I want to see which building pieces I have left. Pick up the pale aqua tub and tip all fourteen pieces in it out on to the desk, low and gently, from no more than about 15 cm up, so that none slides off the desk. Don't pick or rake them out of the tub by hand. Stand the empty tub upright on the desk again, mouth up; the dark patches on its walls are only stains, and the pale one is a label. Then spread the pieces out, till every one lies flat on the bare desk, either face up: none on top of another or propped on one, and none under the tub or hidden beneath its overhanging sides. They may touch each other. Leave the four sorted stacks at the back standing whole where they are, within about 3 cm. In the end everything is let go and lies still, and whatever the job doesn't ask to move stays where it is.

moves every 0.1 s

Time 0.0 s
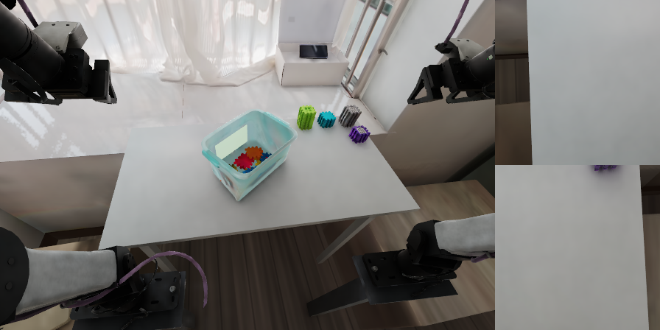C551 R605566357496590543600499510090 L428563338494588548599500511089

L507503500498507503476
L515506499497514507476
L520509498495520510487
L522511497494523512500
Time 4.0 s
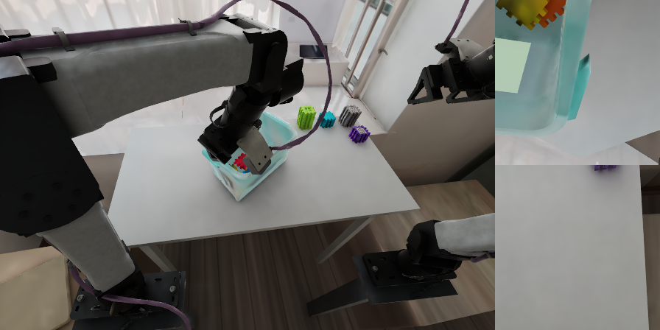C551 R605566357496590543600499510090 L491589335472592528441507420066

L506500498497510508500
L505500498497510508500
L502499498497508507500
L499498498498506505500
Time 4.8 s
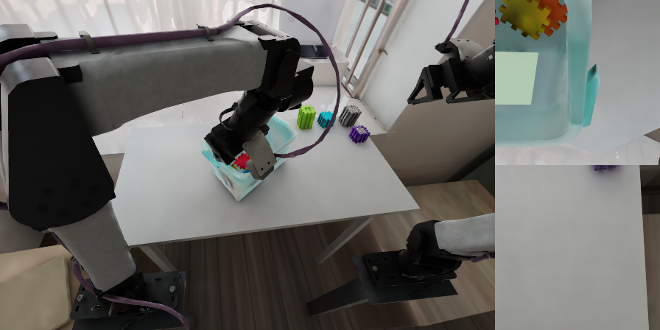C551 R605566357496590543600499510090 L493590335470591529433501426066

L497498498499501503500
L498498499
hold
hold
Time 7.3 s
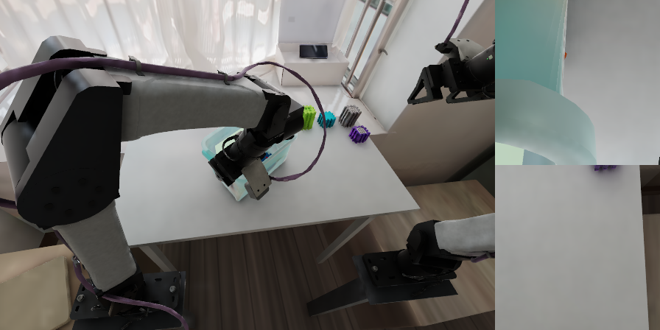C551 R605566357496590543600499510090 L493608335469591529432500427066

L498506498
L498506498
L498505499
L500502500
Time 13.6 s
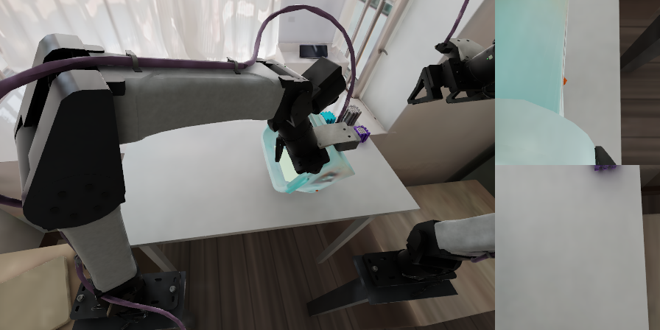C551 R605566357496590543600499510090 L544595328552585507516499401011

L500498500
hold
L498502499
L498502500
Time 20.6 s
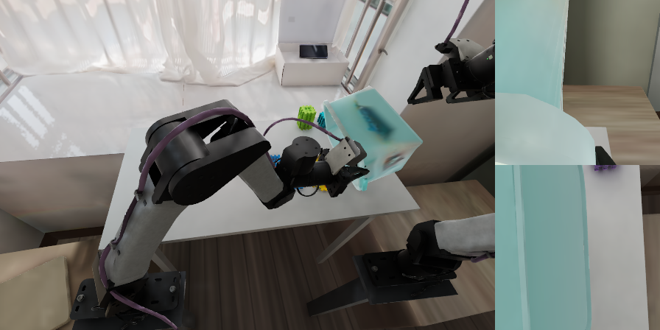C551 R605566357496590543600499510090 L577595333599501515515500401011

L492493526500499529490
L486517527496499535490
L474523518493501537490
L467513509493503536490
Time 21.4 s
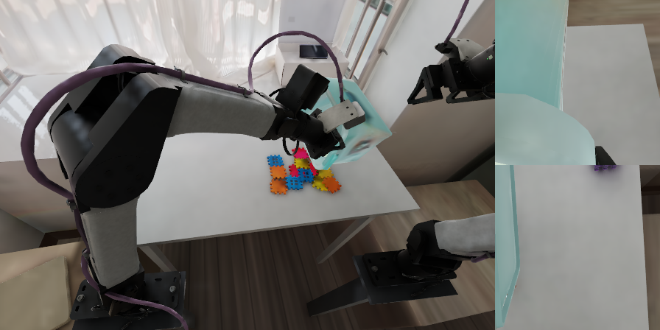C551 R605566357496590543600499510090 L560590344584551515515505401011

L457490484495506520490
L453489482494506520490
L464488485495505515490
L464484486497504513490
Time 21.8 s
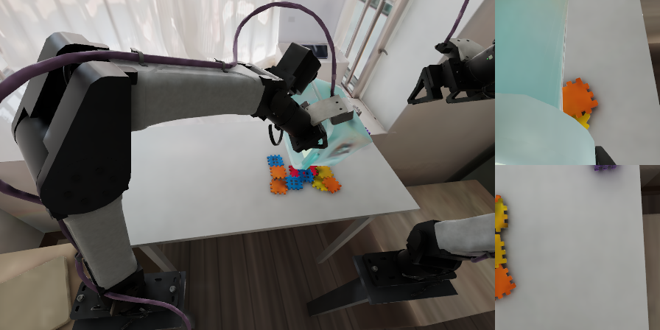C551 R605566357496590543600499510090 L549588342575565511511503401011

L461485485498504513490
L454485485498503515490
L463485489499502512490
L461487492501501512490
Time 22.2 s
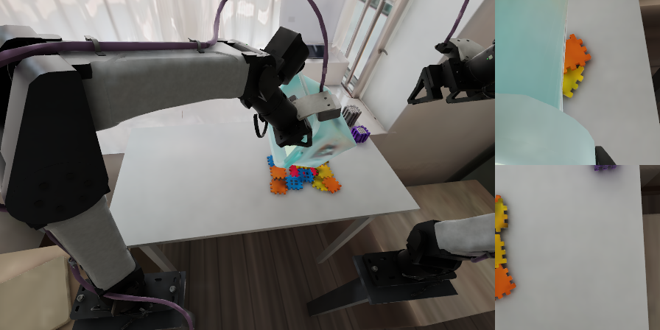C551 R605566357496590543600499510090 L539586340568573509509503400011

L457491493503501513490
L450493493504500516490
L459494495503500513490
L458497492502500514490
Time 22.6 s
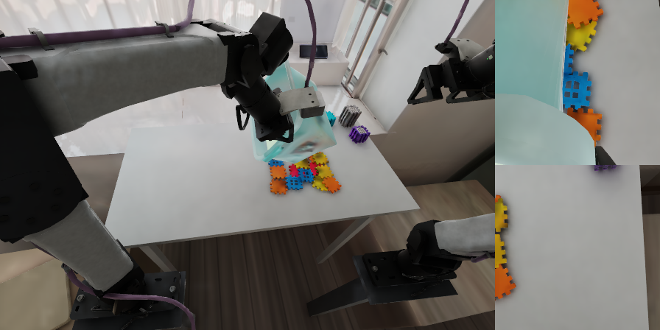C551 R605566357496590543600499510090 L526583340559580513508511401011

L456500490501501515490
L449501489501500517490
L458501489500500513490
L457502486499500514490
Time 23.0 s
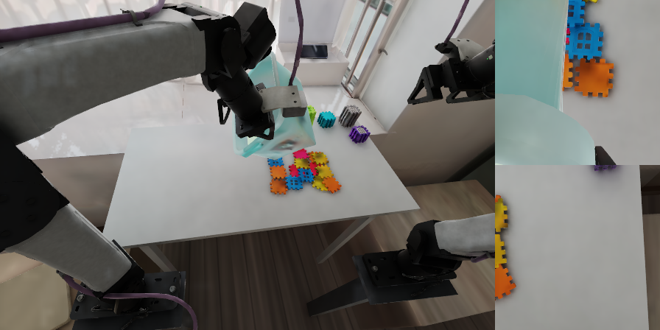C551 R605566357496590543600499510090 L515581340550585518507517402011

L454505482497501515490
L448507480496501517490
L457506481496501514490
L456505481496501515490
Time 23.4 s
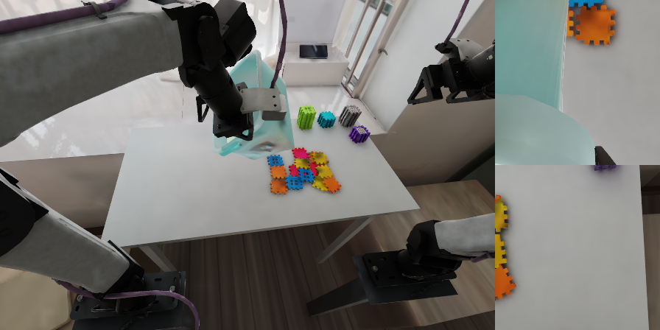C551 R605566357496590543600499510090 L504581338541589520505519402011

L454505482495501517490
L447506482494501519490
L456506483494500516490
L455504483494501517490
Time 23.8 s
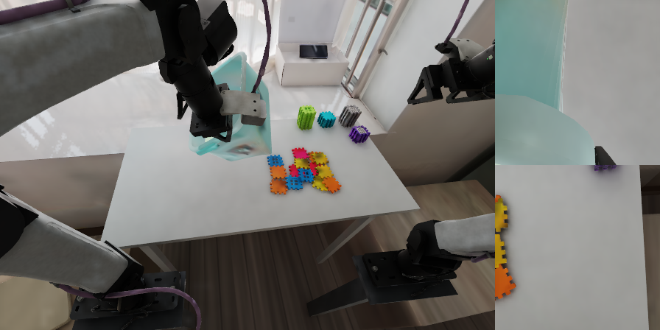C551 R605566357496590543600499510090 L492581336529594519502520402011

L453502483494502518490
L446502484494501520490
L442501484494501522490
L443499482493501523490
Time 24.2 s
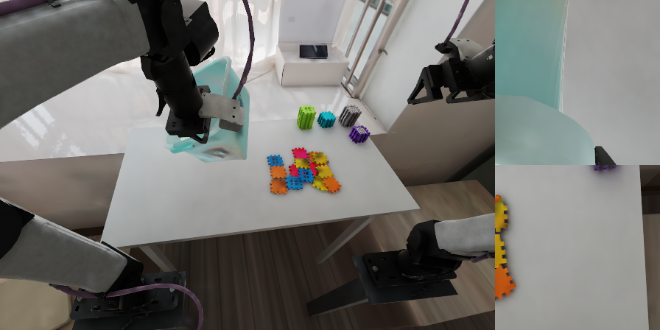C551 R605566357496590543600499510090 L478582336514597518498519402011

L448499482493502522490
L448502482492501523490
L447505483492501524490
L453505483492501522490
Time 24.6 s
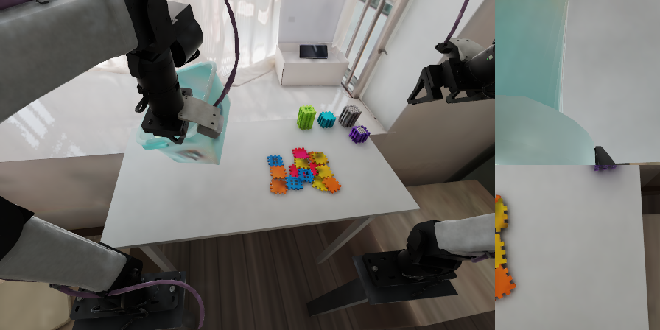C551 R605566357496590543600499510090 L465583335496598517493517402011

L453514483490500523490
L453521482489500523490
L455523483489499522490
L455524484490499522490
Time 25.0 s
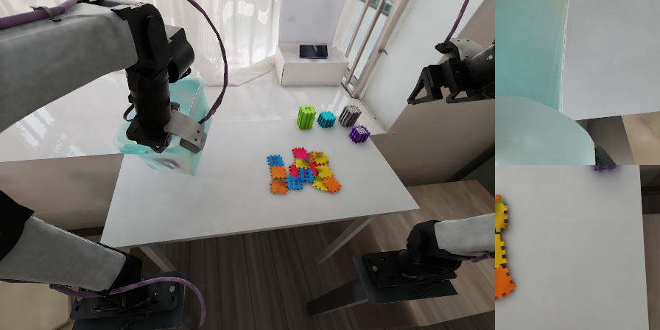C551 R605566357496590543600499510090 L454590333478597511490509401011

L457524486491499522490
L458525486491500522490
L467516487492499518490
L477515490494499513490
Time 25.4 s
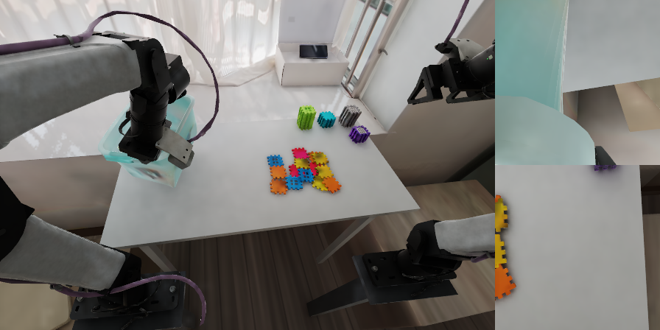C551 R605566357496590543600499510090 L445597332464593508488504401011

L485516491495499509490
L489520489494498507490
L490518487493498506490
L491513488494498506490
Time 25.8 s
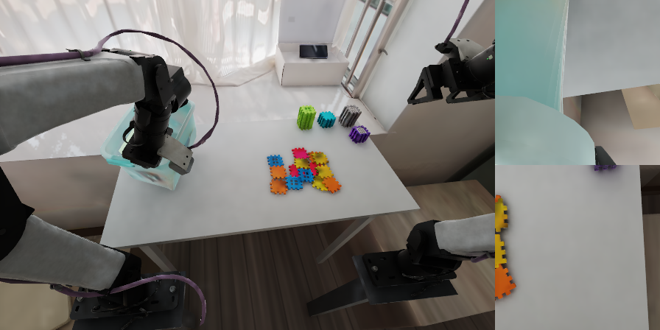C551 R605566357496590543600499510090 L444603333463592510487505401011

L490512488493497506490
L490511487493497506490
L490512486492497506490
L490512485492497506490
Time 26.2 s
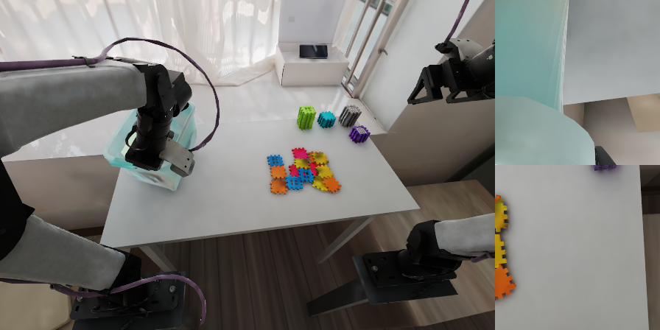C551 R605566357496590543600499510090 L444605334463592511487507401011

L490513485491497506490
L490510485492497506490
L490507485492497506490
L490505484492497506490
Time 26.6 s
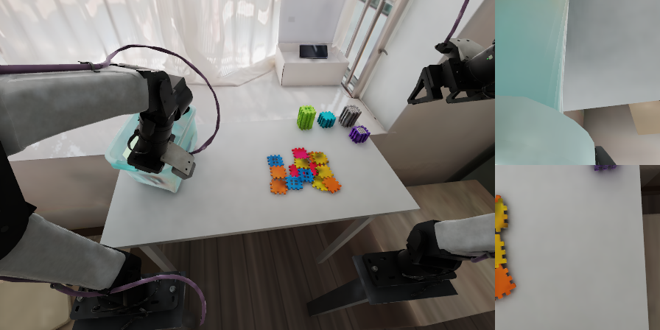C551 R605566357496590543600499510090 L444608334463592511487507401011

L490503484491497506490
L490503483491497506490
L491503484491497505490
L492501485493498504490
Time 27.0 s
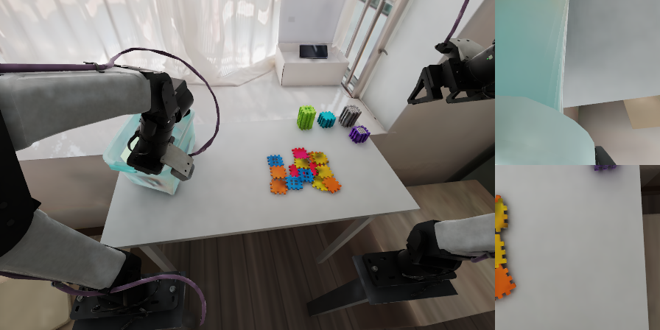C551 R605566357496590543600499510090 L443608333461592509488504401011

L494500488495498503490
L497500492497499502490
L499500495
L500500498
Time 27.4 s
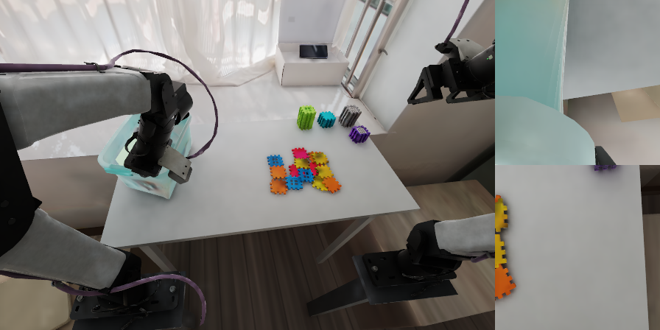C551 R605566357496590543600499510090 L442608331458591504490500401011

hold
hold
hold
R485499499500500500478 L501500499499501500540
R470499498500500500478 L501500499499501500540
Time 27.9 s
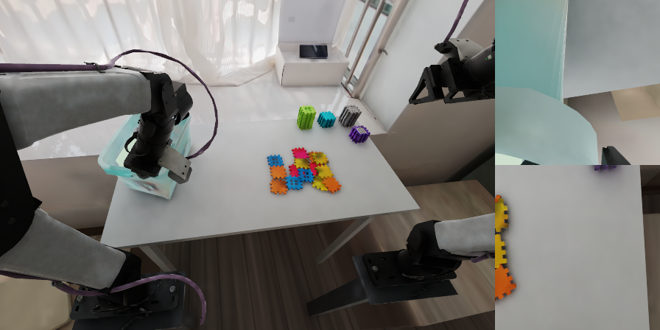C551 R603566357496590543599499511075 L442608331457590505490500401035

R461498497500501500488 L501500499499501499540
R460497496500503500500 L501487499499500499513
R463497495500506500500 L502473499499500498507
R465496495500507500500 L503462500
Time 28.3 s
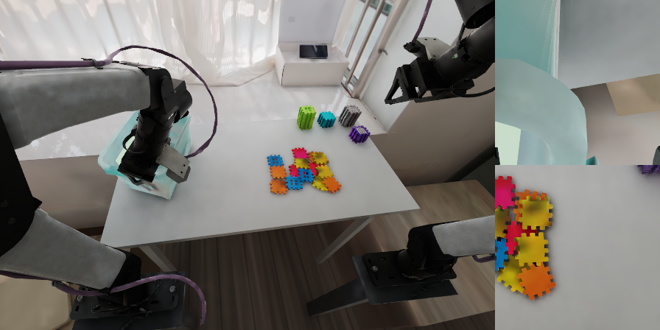C551 R587566356493590542599500516069 L441605330457590503490499401061

R465495496500507500500 L503456502503501498500
R465495498500508499500 L502457498505501499500
R466497498500507499500 L501459496505501499500
R466498498500508499500 L500459497506500499500
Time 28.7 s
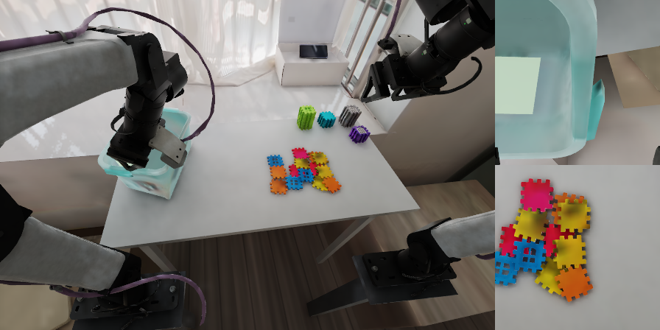C551 R573565355493590542599501516069 L441592331457590508490504401061

R466497498500508499500 L501458499507500499500
R466496498500507499500 L501460499508500500500
R480497500500507499500 L502472498506500500500
R485499499500507498500 L501482498505497498500
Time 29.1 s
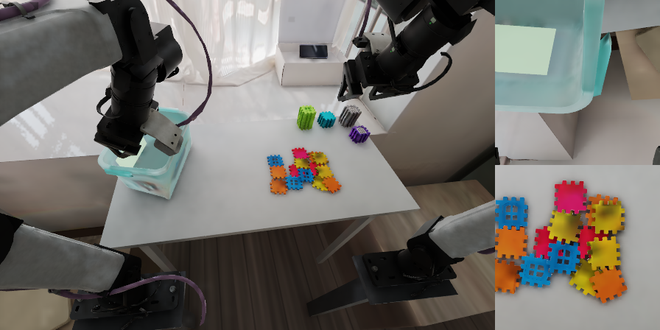C551 R561565354493591541599501514069 L441583331457589513490510401061

R488498499501506498500 L500490500504495496500
R484497499501505498500 L500491503505494495500
R485498499501504498500 L501492504506494494500
R490499500500504498500 L502493504505494494500
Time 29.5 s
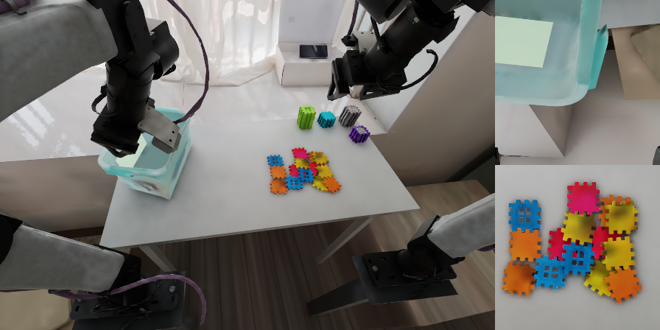C551 R555565354493591542599502512069 L440582330457589513495511401061

R493499500500504498500 L504493504505495494500
R495498500501503498500 L504493504505495494500
R495498500501503498500 L504494504505496494500
R498499500501502498500 L504495504504497495500
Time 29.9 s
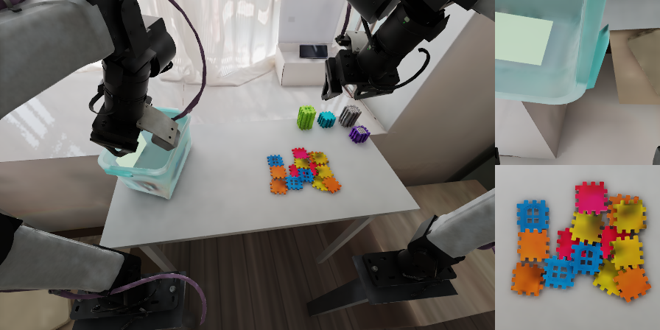C551 R552564353493591541599502511069 L440581330458590512499513401061

R500499501501502497500 L503492505506492492500
R503500501501502497500 L502490505509488490500
R503499501501502497500 L501490506509487489500
R503499501501502498500 L503493505507491491500
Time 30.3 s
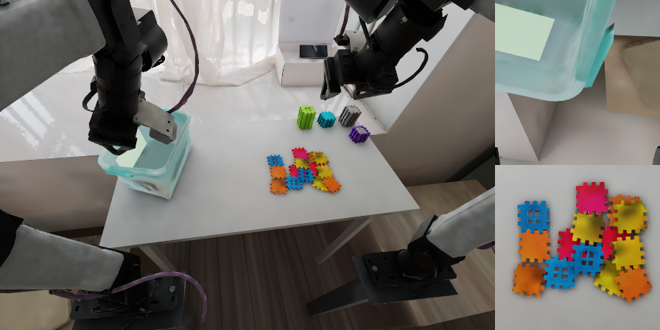C551 R552564353494591542599502511069 L439580331461591512509517402061

R503499501501502498500 L505494504505496493500
R502500500 L506494504505498495500
L506494504504499495500
L505494504504499496500
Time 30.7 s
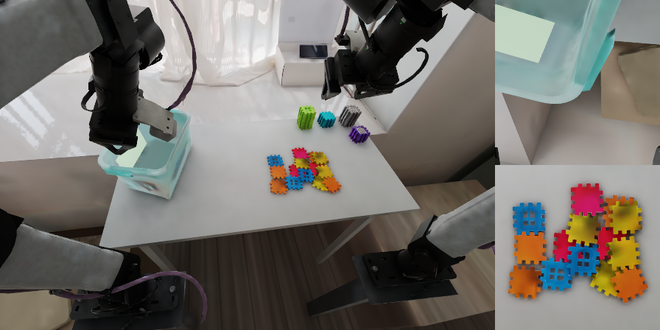C551 R552564353496590542600500509069 L439580331463592512512518402061

L504494504504500497500
L503497502503500498500
L502498502
L501500502
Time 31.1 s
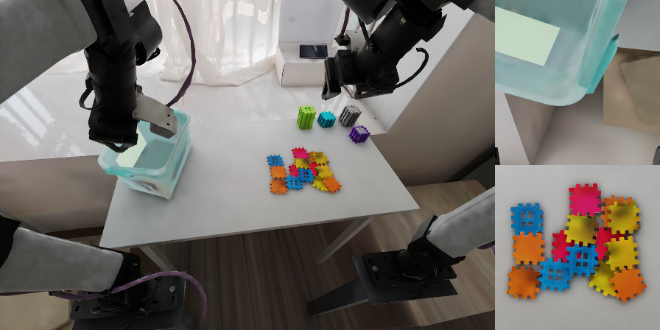C551 R552564353496590543600500509069 L440578331465593515513520403061

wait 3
R504514502496499499500
R509529504492498499500
R512542505489497498500
R508534504491496500500
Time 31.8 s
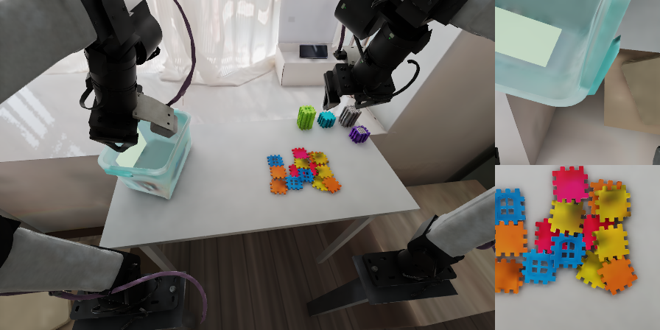C551 R556571354500593537600497508069 L440578331465593515513521403061

R504531504492494502500
R503533504492494503500
R507542504489494502500
R505532504492495502500
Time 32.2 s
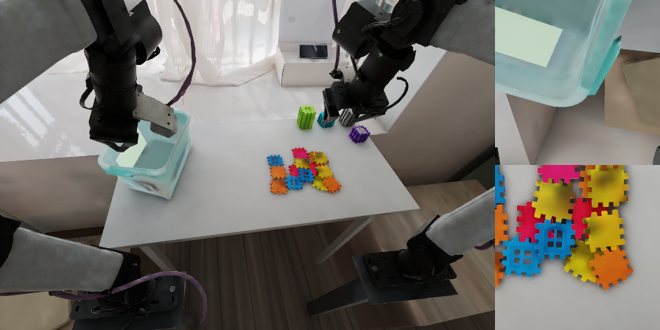C551 R560583355501596526599496510069 L440578331465593515513521403061

R503532505492494502500
R503536505491493502500
R507545504488493502500
R506536503490495502500
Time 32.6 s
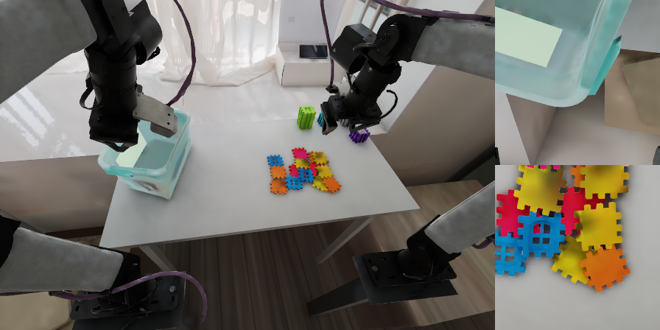C551 R562592357501598519599496512069 L440578331465593515513521403061

R505535503490494502500
R505536503491494502500
R508544503488494502500
R507537501490495502500
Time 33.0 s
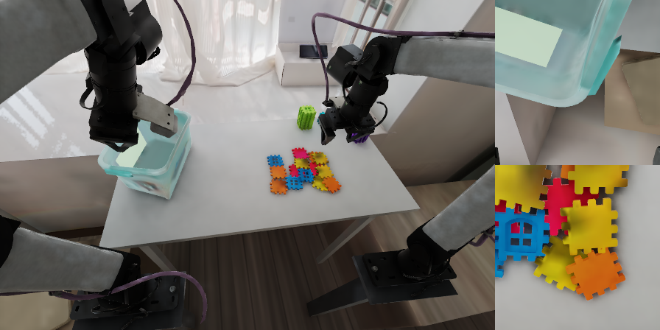C551 R566605359503600508599496515069 L440578331465593515513521403061

R505536501492495502500
R503537499493495503500
R505545499492495502500
R503551499493496502500
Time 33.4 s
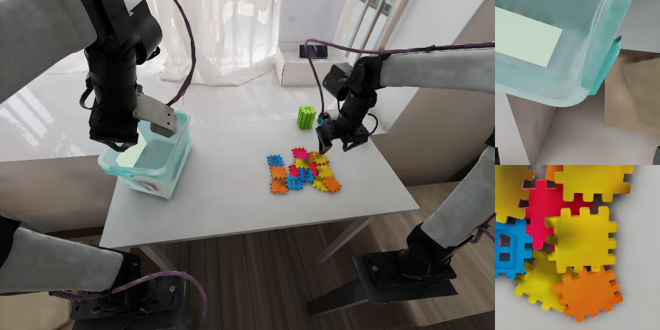C551 R569616360504600502598496518069 L440578331465593515513521403061

R501548498495497503500
R498541499498497504500
R496532500500498504500
R497527501500498504500
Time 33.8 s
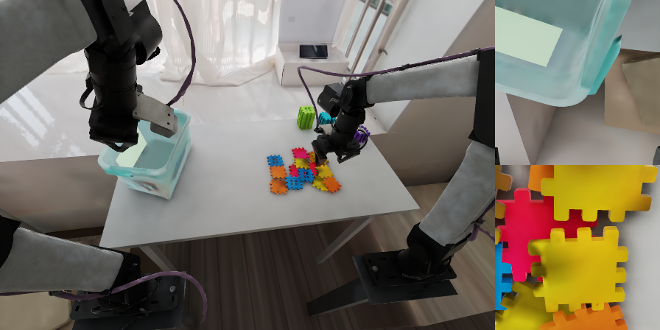C551 R569628360504600500598496519069 L440578331465593515513521403061

R497524500500499504500
R498521498499499504500
R499519496498499503500
R499515495498499503500
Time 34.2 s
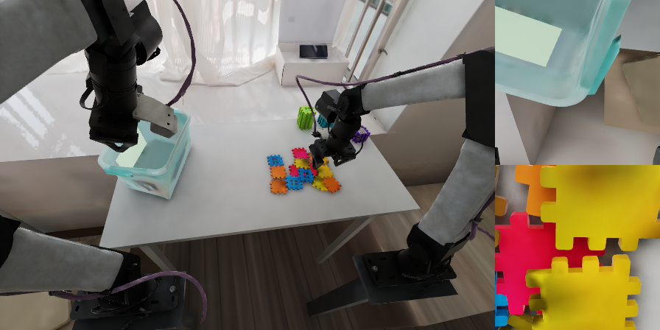C551 R569633361503600502598497519069 L440578331465593515513521403061

R499514495497499503500
R500515494497499503500
R500516493497499502500
R501515492496499502500
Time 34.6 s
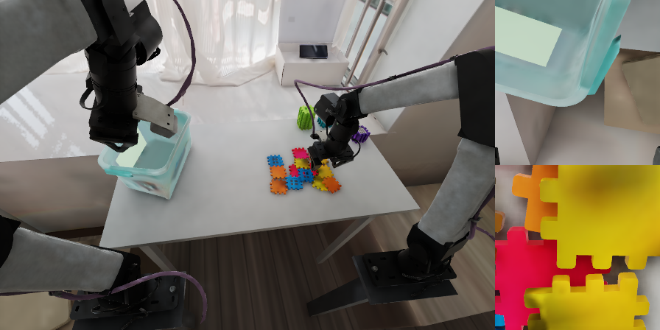C551 R568635361502600502598497519069 L440578331465593515513521403061

R501512492496499502500
R501509493497499502500
R501507492497499502500
R501506492496499502500
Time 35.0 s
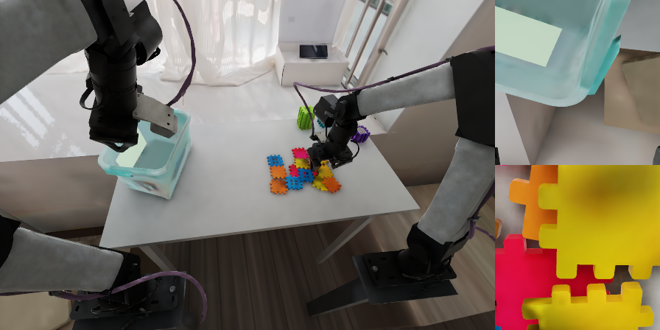C551 R568637361502600502598497519069 L440578331465593515513521403061

R501506491496499502500
R501505492496499502500
R501505492497499502500
R501504494497499501500
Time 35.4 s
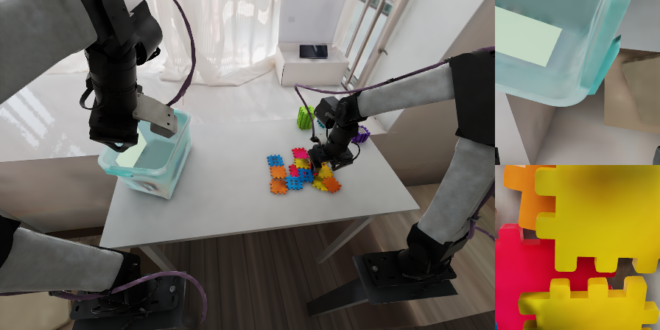C551 R569638360501600500598499519069 L440578331465593515513521403061

R500502497
hold
hold
hold
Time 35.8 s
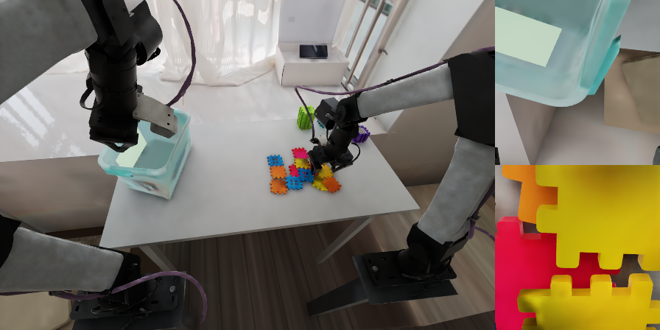C551 R569638359501600499598500520069 L440578331465593515513521403061

hold
R500499500500500500460
R500499500500500500460
R500499500500500500478
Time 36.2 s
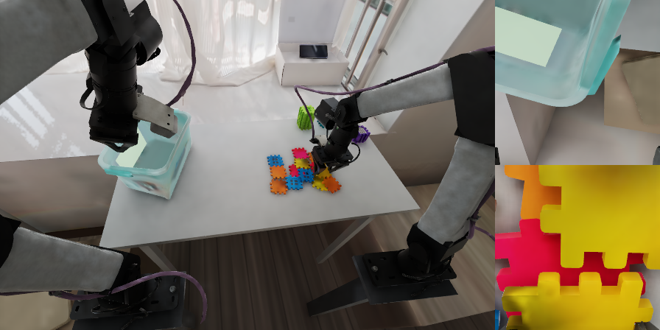C551 R568638359500600499598500520044 L440578331465593515513521403061

R500499500500500500485
R500499500500500500485
R500499500500500500485
R500483501
R500467501501501500490
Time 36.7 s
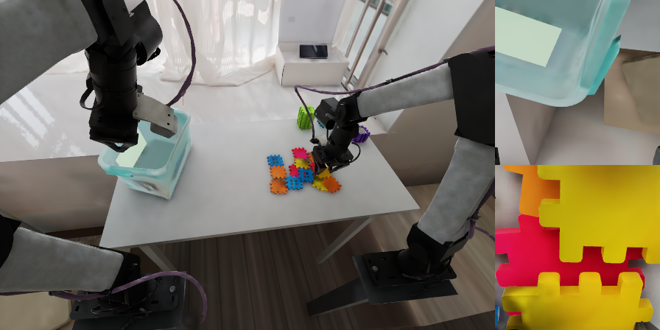C551 R569637359501600497598500520044 L440578331465593515513521403061

R507461507501502500490
R515460512502503501490
R526473518502503500490
R534486521501502500490
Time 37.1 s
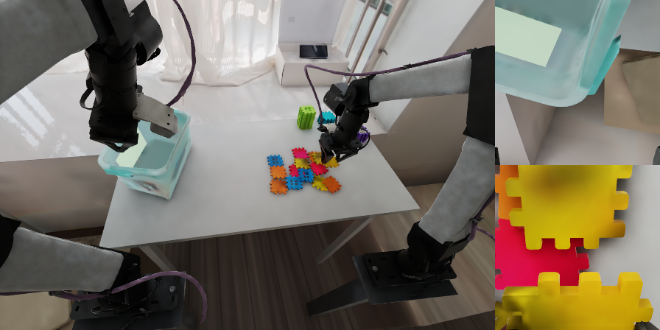C551 R574629364500600498599500516044 L440578331465593515513521403061

R535496522501501500490
R525499517
R520506516
R517508514500499500490
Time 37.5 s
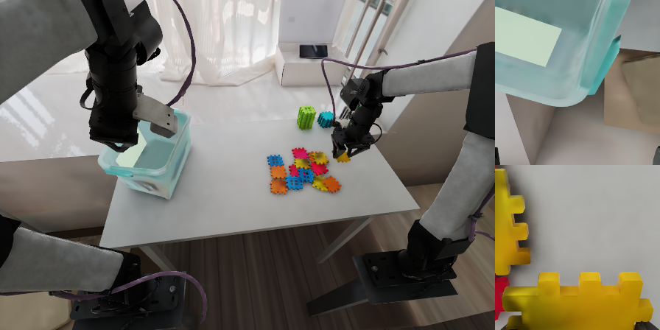C551 R583629369500600498599500513044 L440578331465593515513521403061

R514507515
R510510512
R503511509
R499513507503499500490
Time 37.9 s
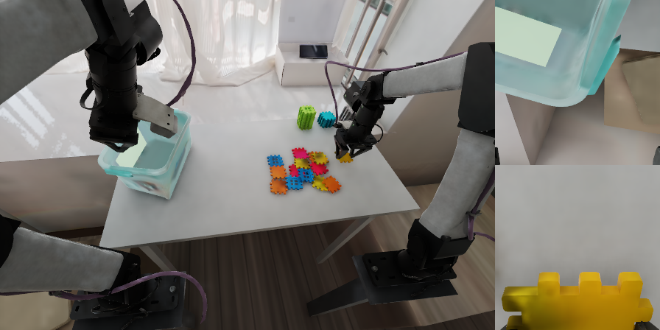C551 R587632371500600497599500513044 L440578331465593515513521403061

R498513506503499500490
R499512503
R499513501
R499513501
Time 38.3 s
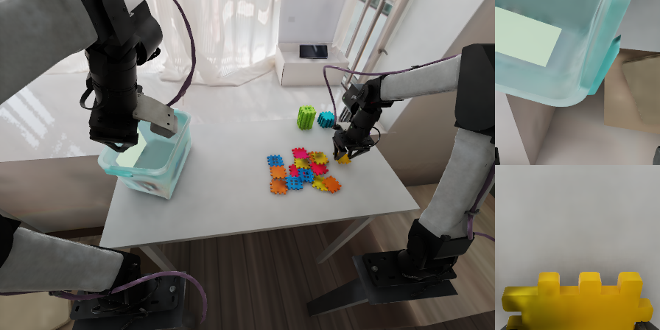C551 R587635372500600498599500513044 L440578331465593515513521403061

R499513501
R499512501
R499509501
R499507501
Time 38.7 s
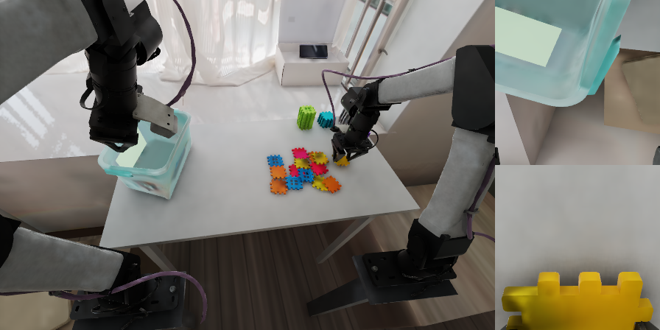C551 R587637372500600498599500513044 L440578331465593515513521403061

R499505501
R499505500
R499505499
R499504499
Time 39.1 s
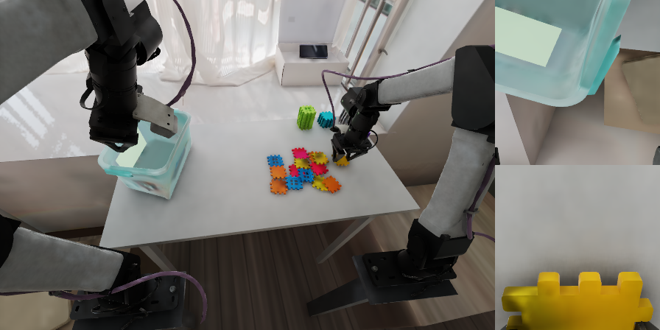C551 R587638372500600498599500513044 L440578331465593515513521403061

R499504499
R499502500
hold
hold
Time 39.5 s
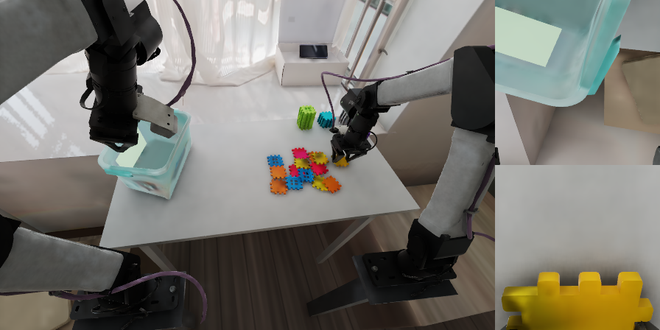C551 R587638372500600499599500513044 L440578331465593515513521403061

hold
hold
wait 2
R500483499500500500526
R500467500500500500525
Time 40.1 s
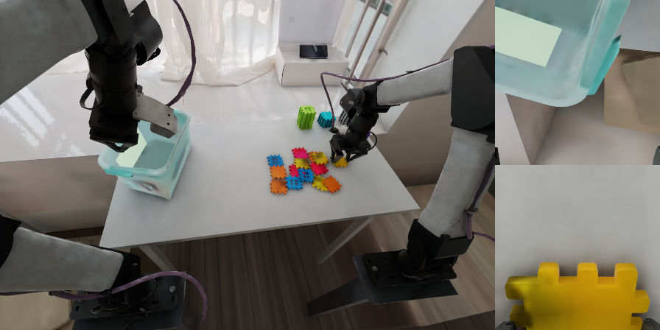C551 R587638371500600498599500514058 L440578331465593515513521403061

R487462502500500500519
R472458507
R471465506503500501500
R468480503
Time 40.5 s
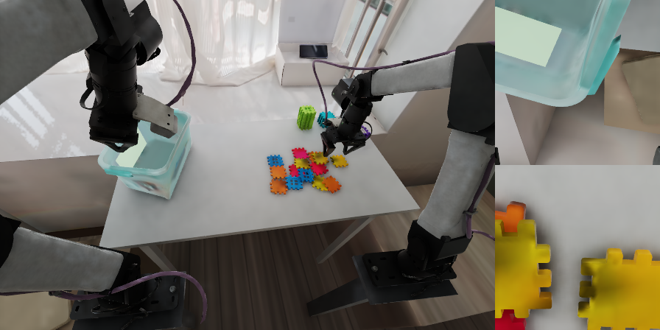C551 R578631373500600498598500518068 L440578331465593515513521403061

R472491502501504500500
R472497505501505500500
R475500506501505500500
R485507505500505500500
